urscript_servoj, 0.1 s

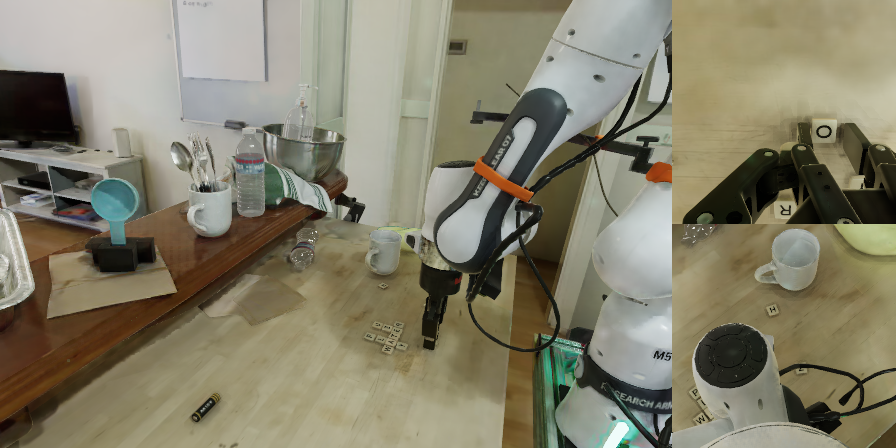R joints -36 -11 31 -173 20 163 -26, 293 -57 15, 0 0 -100, -1 100 0, 31. Camera 223 634 518, 35 -86 -38, -92 -39 5
servoj([-0.6333, -0.1965, 0.5495, -3.0227, 0.3499, 2.8461, -0.4480])
rq_move(165)

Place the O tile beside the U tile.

servoj([-0.6337, -0.1945, 0.5500, -3.0227, 0.3499, 2.8496, -0.4480])
rq_move(175)
